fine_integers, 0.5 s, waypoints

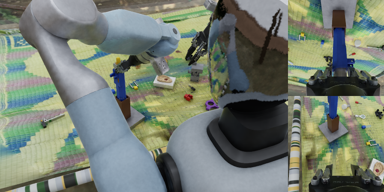R 568 -195 267, 11 49 -86, 99 -16 4, 44. L 583 86 274, 63 30 -72, -43 90 0, 36. Camera -243 272 883, 71 -24 -66, -32 -95 0
56766,-19453,26744,-20945,-18061,-6047,4374,58261,8597,27402,-5285,23239,2163,3589

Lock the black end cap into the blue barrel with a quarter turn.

56697,-19394,26703,-20923,-18057,-6089,4390,58072,8662,25802,-5209,23270,2330,0
